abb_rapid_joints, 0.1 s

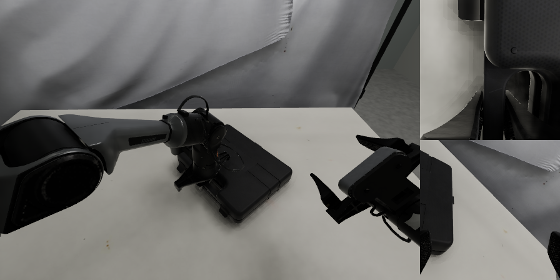R joints 16 52 -6 -7 -24 -35, 268 -248 199, 94 21 -26, 33 -73 61, 100. L joints -43 132 -98 10 60 -86, 359 20 17, 12 13 -98, 62 -78 -3, 15. Camera 14 -10 489, 74 1 -67, -1 -100 -2
T_ROB_R: MoveAbsJ [16.4,52.3,-6.5,-6.8,-24.2,-34.8], vmax, fine, tool0;
T_ROB_R: g_MoveTo 99.8;
T_ROB_L: MoveAbsJ [-43.2,131.5,-98.0,9.6,60.2,-85.7], vmax, fine, tool0;
T_ROB_L: g_MoveTo 14.8;

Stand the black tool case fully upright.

T_ROB_R: MoveAbsJ [17.9,59.0,-8.2,-7.9,-28.6,-41.6], vmax, fine, tool0;
T_ROB_L: MoveAbsJ [-41.3,127.6,-96.8,4.4,64.5,-95.3], vmax, fine, tool0;
T_ROB_L: g_MoveTo 0.0;
